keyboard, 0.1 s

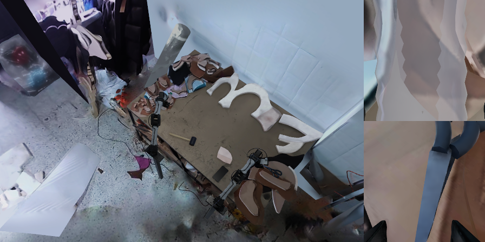R 818 2486 762, 71 68 -19, -24 -1 -97, 51. L -195 2468 1461, 15 93 34, 92 0 -39, 97. Camera 2525, 0 89 45, 100 0 0

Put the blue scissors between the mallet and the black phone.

R> x1 L> r1
